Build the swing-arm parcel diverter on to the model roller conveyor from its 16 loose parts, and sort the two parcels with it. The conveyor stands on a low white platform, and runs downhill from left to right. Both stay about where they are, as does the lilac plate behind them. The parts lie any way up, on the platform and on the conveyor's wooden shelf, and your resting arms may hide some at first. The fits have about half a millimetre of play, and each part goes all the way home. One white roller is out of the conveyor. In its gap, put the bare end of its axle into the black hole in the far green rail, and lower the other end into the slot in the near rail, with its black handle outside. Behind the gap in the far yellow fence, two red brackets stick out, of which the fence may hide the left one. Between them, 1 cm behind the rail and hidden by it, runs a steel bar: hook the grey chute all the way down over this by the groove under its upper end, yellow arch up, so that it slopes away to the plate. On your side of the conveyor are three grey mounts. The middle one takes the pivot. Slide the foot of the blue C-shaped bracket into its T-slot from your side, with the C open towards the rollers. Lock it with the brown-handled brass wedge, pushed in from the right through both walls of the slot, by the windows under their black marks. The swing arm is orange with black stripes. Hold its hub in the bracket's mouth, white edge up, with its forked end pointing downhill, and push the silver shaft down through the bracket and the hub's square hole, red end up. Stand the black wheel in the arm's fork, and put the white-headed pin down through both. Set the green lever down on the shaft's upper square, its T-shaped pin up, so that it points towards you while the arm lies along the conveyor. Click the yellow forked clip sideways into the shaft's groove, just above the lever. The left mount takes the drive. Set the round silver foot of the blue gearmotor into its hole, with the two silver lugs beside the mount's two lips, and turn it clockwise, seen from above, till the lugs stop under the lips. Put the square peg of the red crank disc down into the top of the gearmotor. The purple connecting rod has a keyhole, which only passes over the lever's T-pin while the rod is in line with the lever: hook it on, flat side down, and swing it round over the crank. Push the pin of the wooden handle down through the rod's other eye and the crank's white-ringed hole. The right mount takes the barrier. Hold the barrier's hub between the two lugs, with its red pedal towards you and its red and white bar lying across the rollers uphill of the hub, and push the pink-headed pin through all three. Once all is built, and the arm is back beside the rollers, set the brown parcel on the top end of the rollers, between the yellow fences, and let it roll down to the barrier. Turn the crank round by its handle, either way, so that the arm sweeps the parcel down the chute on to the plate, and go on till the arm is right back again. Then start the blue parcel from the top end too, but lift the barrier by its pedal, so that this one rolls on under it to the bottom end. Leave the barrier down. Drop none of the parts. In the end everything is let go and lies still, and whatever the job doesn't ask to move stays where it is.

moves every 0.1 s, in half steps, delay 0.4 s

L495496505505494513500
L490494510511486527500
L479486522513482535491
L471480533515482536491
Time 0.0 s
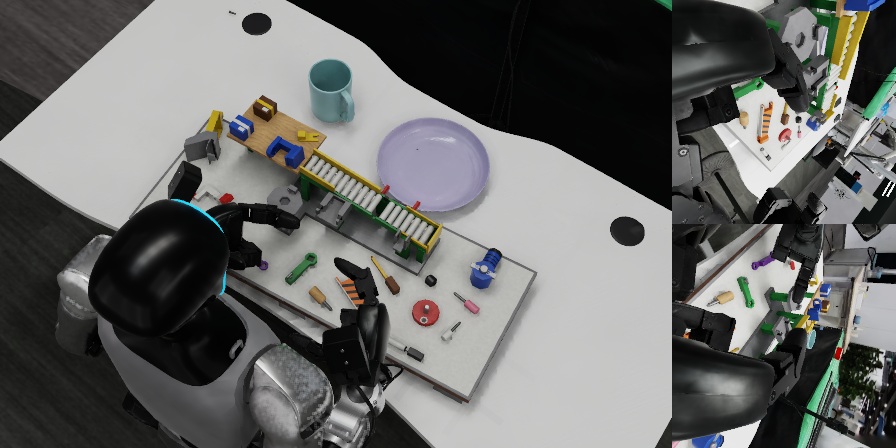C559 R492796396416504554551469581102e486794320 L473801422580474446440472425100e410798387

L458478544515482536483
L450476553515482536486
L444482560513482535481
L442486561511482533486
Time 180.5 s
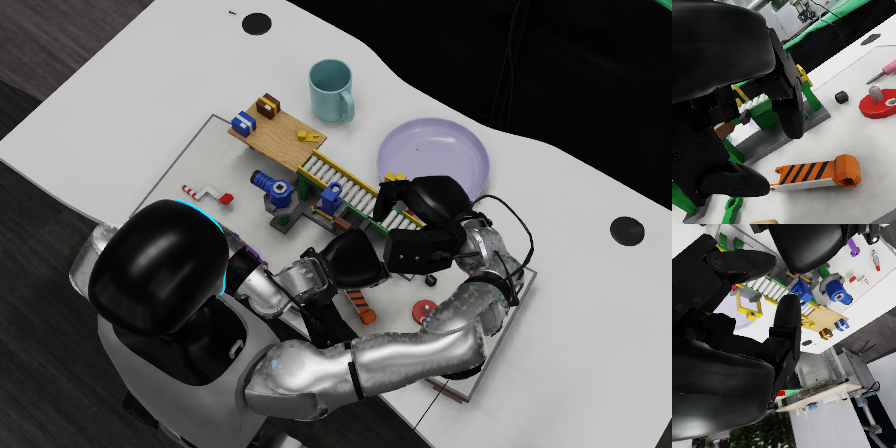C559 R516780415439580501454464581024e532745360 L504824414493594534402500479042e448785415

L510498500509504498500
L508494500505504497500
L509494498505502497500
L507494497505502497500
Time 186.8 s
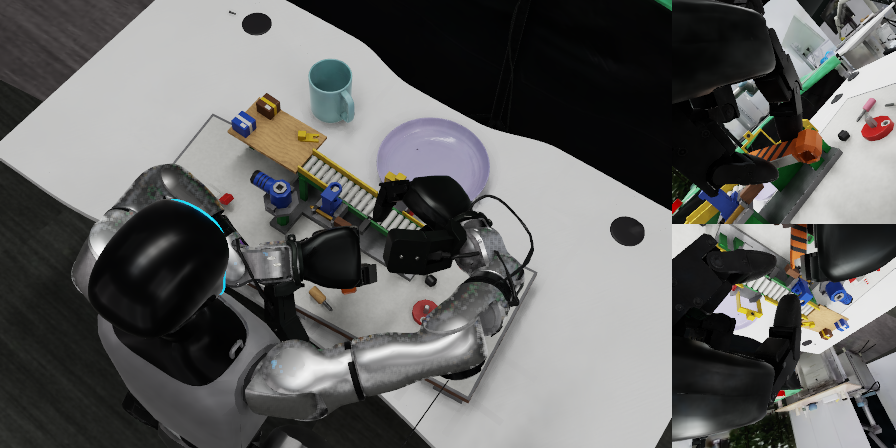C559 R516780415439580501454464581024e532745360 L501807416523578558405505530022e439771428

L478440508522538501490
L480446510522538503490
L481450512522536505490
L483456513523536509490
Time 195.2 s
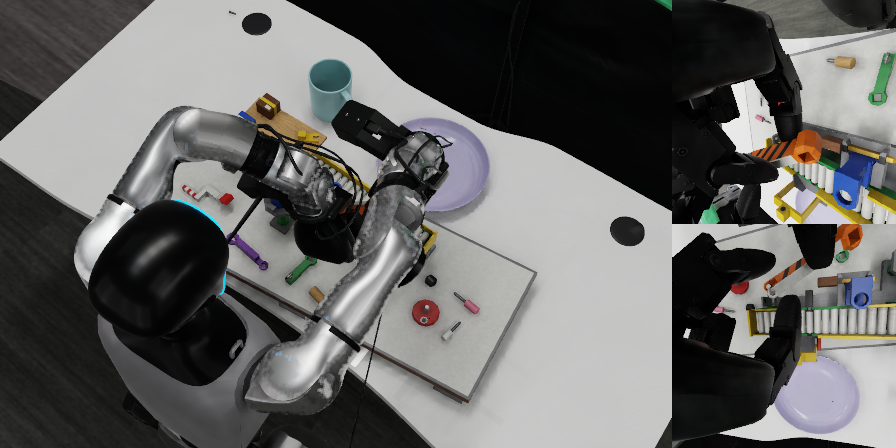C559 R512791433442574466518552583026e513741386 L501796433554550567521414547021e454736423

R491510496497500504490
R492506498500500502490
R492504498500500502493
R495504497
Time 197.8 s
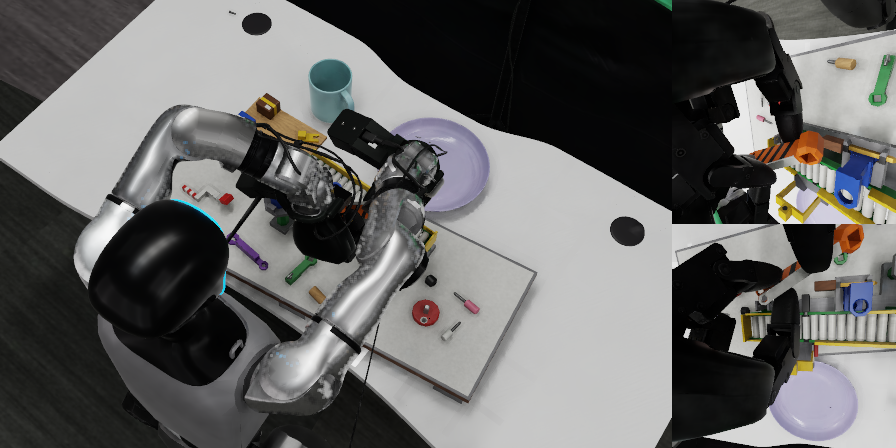C559 R511794432441573466517552584007e514742386 L500794432554550568521414546027e453735423

L498500498500500502505
L500500498500500500505
L500500498500500500505
L501500496498500500505
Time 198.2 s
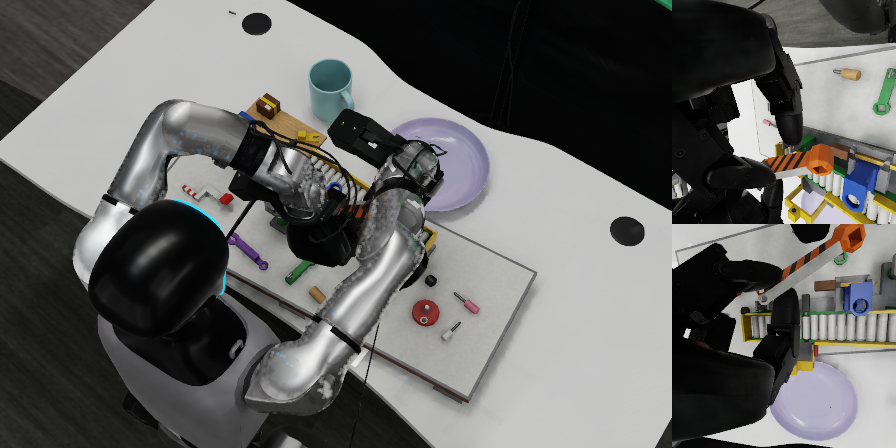C559 R511794432441573466517552584007e514742386 L499791429554550568521414547028e452732423

L500502498498500502505
L500502498500500500505
L500502500500500500505
L498500500500500500505
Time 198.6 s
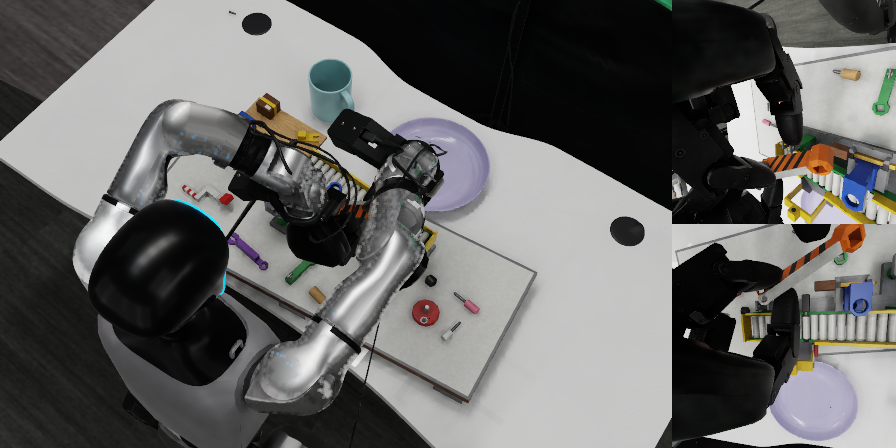C559 R511794432441573466517552584007e514742386 L499791429554550568521414547028e452732423

L498502500500500500505
L496500499493486496500
L494498499483472492500
L490496498477464491500
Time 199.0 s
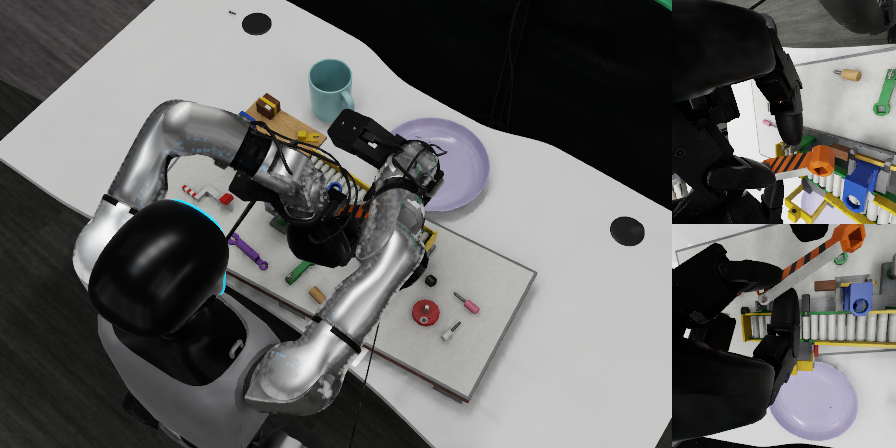C559 R511794432441573466517552584007e514742386 L499791429554550568521414547028e452733423

L486492497478460489500
L481490494478460489500
L478490489476462489500
L474492486474464488500
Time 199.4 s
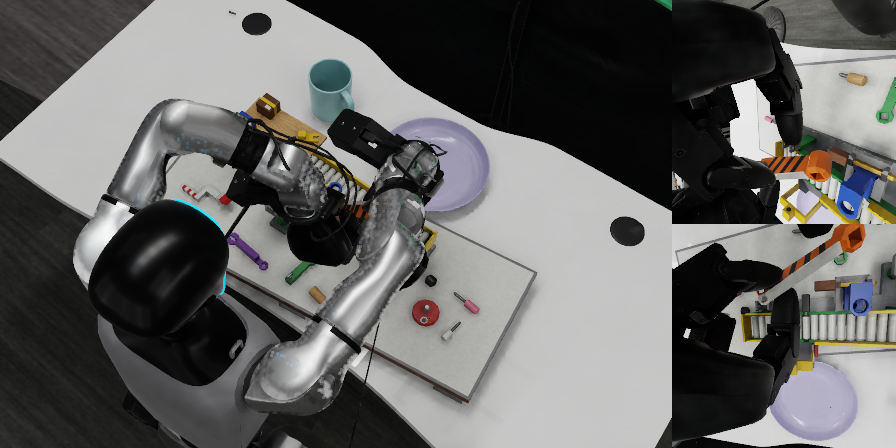C559 R511794432441573466517552584007e514742386 L498791429547553570512417555028e450733424

L472490486476464489500
L468488485476462489500
L467490483476462489500
L463490484474464488500
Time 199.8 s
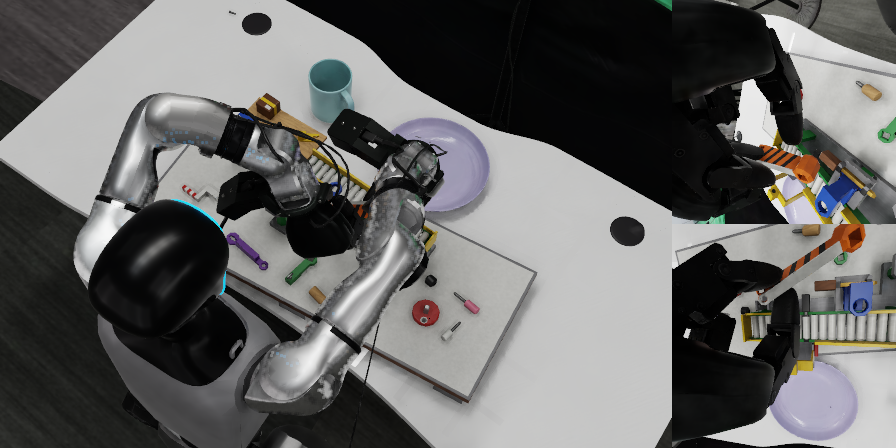C559 R511794432441573466517552584007e514742386 L494790429534559573493424564028e445734427

L461492484476464489500
L458492485476464489500
L458494485476464489500
L457496489476464489500
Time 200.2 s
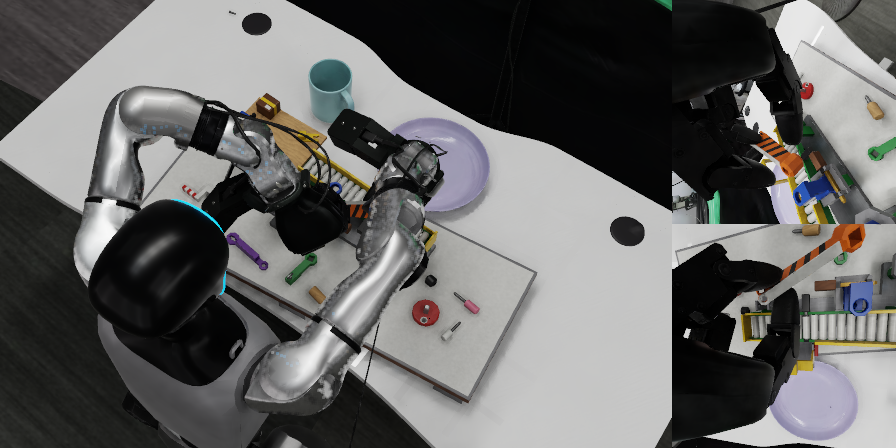C559 R511794432441573466517552584007e514742386 L486788428519568571469436570028e435734430

L455498489476466489500
L455502491476464489500
L455504492476464489500
L454508494476464489500
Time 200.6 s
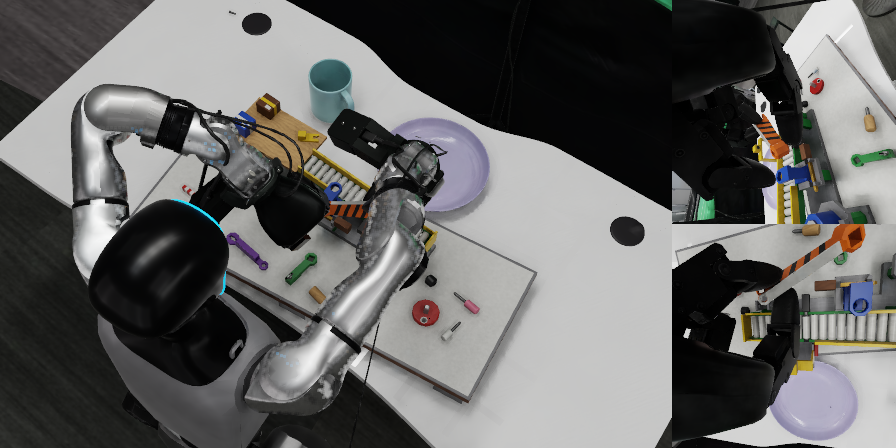C559 R511794432441573466517552584007e514742386 L479787427509575565451447569028e425735430

L456510495476466489500
L456514495476466489496
L456518497476466489500
L455522499476466489500
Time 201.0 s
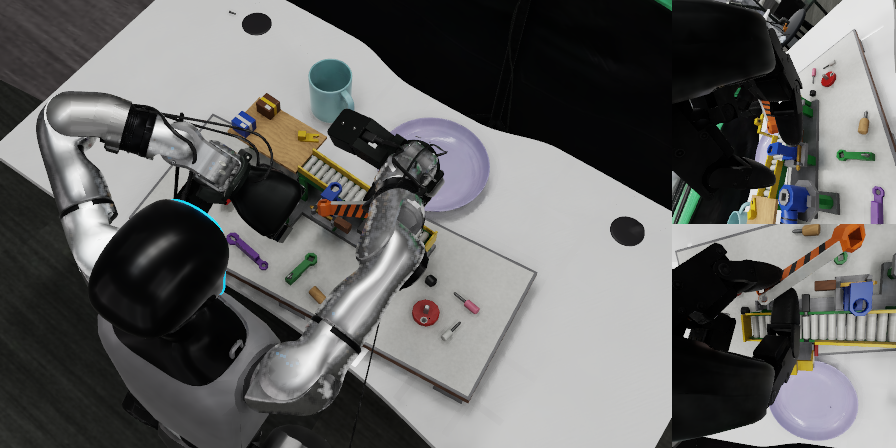C559 R511794432441573466517552584007e514742386 L469788427498584554429461559028e412738428

L457526501476466489500
L458530504476466489500
L460532504476464489500
L462536506476464489500
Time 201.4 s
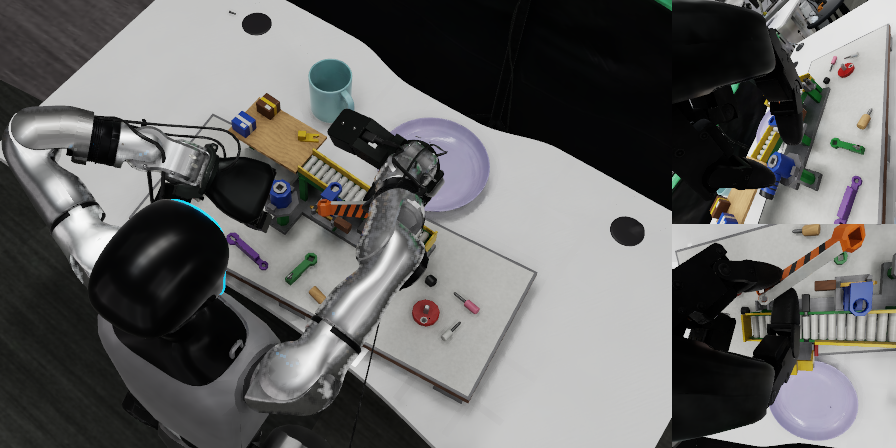C559 R511794432441573466517552584007e514742386 L461790428494590542416472547028e403739423

L461538508476462489500
L463540511476462489500
L465542513476462489500
L467546513476462489500
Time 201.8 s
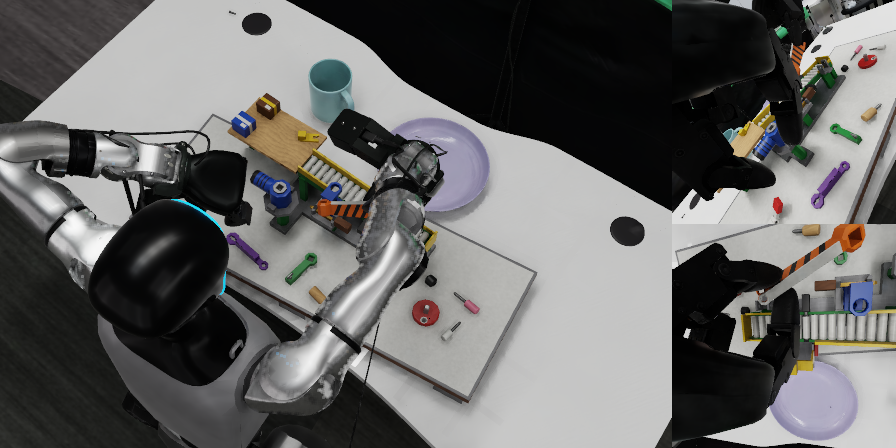C559 R511794432441573466517552584007e514742386 L452796430492596526405485527028e396741418

L468548514476462489500
L470550514476462489500
L472550515478460489500
L476550515478460489500
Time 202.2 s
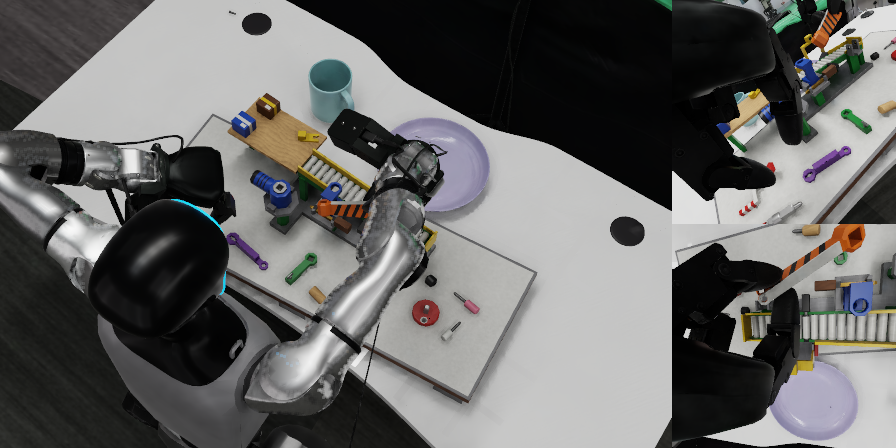C559 R511794432441573466517552584007e514742386 L445803433494599511400493505028e394742416

L479550514476460489500
L481548514476460489500
L483542513478462489500
L488528508486472491500
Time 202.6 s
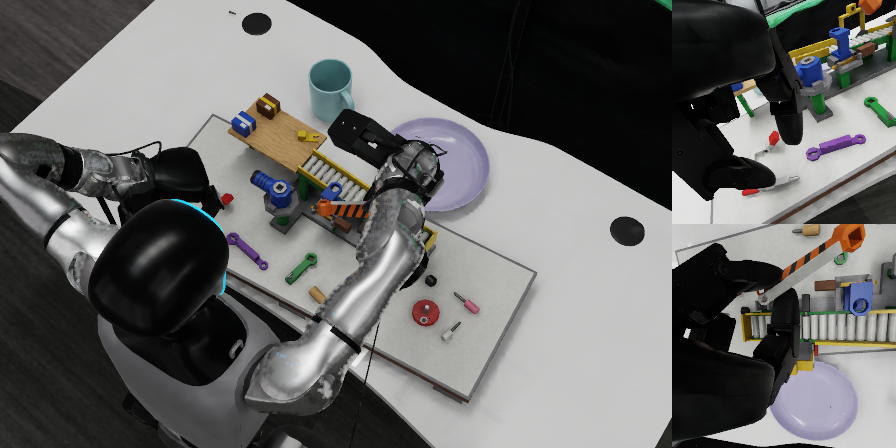C559 R511794432441573466517552584007e514742386 L441812436499600497402498482028e395745418

L491522506487476493500
L493522503485478493500
L496522501485478493500
L496518501489482494500
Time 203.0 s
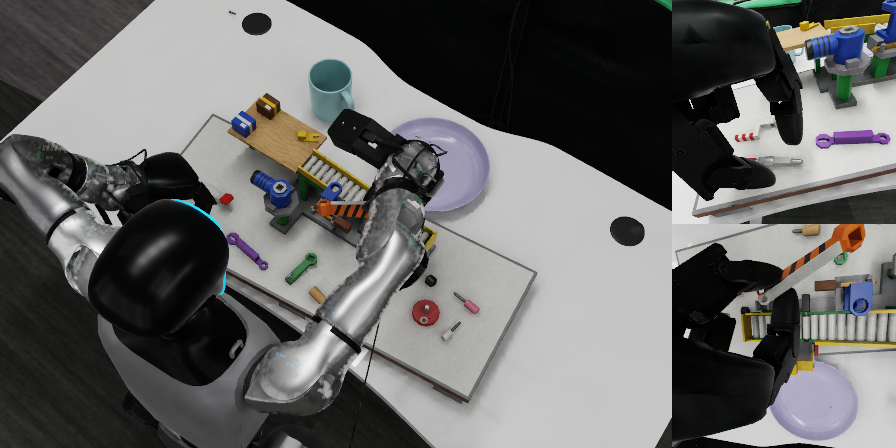C559 R511794432441573466517552584007e514742386 L438819439506599487407500463028e397749421

L498516502489482494500
L498516500487480493500
L498516500485476493500
L498512500487480495500
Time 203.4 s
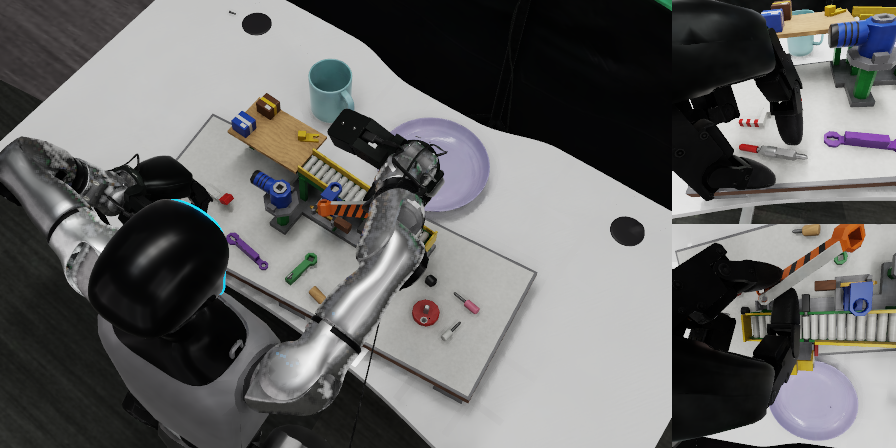C559 R511794432441573466517552584007e514742386 L438823440511597481413501452028e398752422

L498508500493488496500
L498504498496496499500
L499504494
L500502492
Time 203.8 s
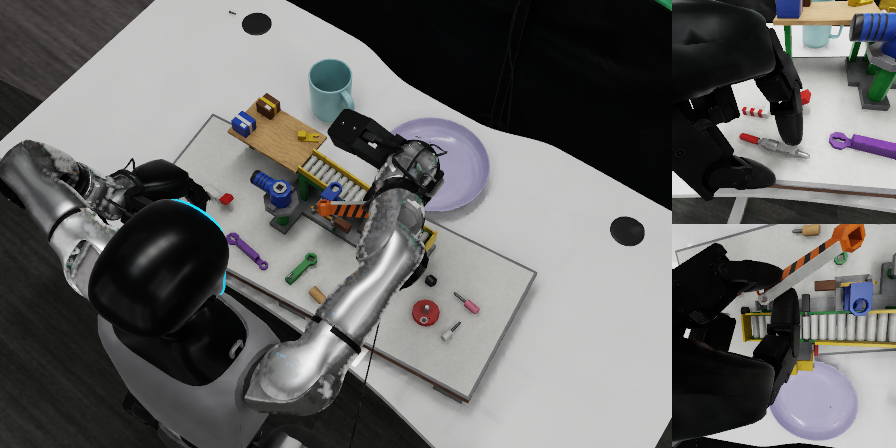C559 R511794432441573466517552584007e514742386 L437825440517596476419500441028e399755423

L499502494
L497502493
L497502493
L499502496
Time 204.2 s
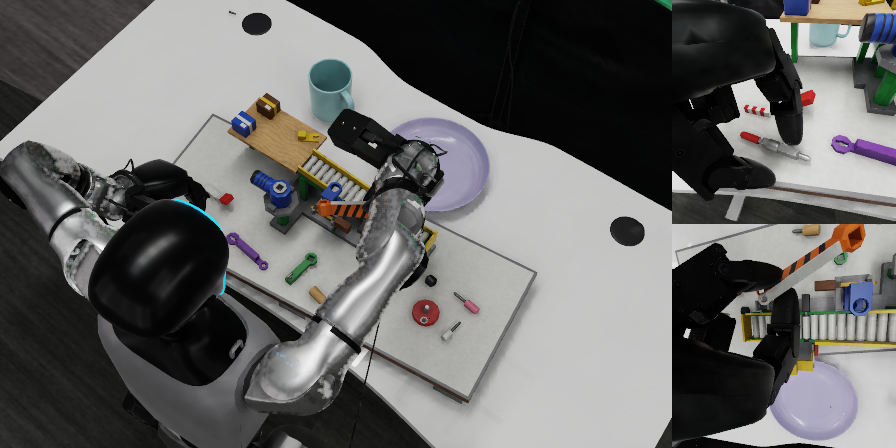C559 R511794432441573466517552584007e514742386 L438826441519595475421500439028e399756423

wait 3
L496496511501490504500
L491490523502480509500
L491490533502476511500
L495492536502478509500
L495494534502482509500
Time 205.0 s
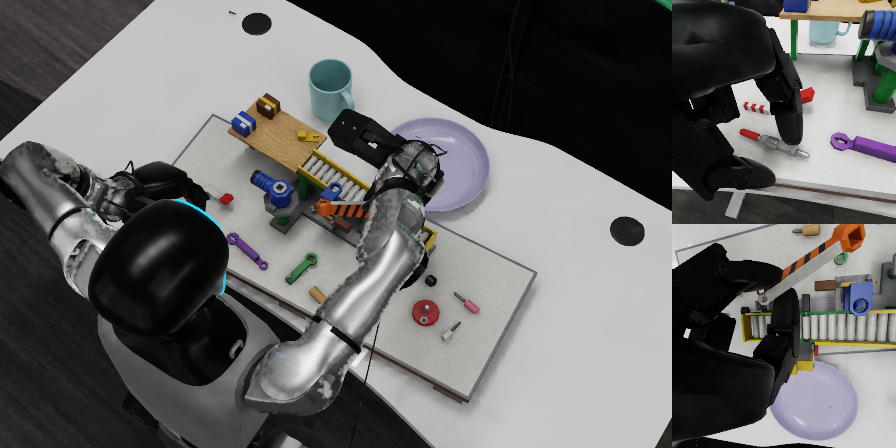C559 R511794432441573466517552584007e514742386 L437826441519595475422499438028e399755423

L497494526503488507500
L501502516503490505500
L506508509504492503500
L509512506504492503500
